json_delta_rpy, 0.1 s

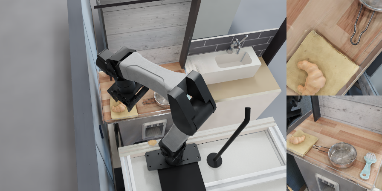R 193 150 112, 14 -14 -98, -78 -62 -3, 61. Camera -252 167 903, 51 -11 -85, -19 -98 1

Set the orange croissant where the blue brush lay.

{"arm": {"position": {"x": 6.6, "y": 2.1, "z": -8.1}, "rotation": {"roll": 1.2, "pitch": -0.7, "yaw": -3.1}}}
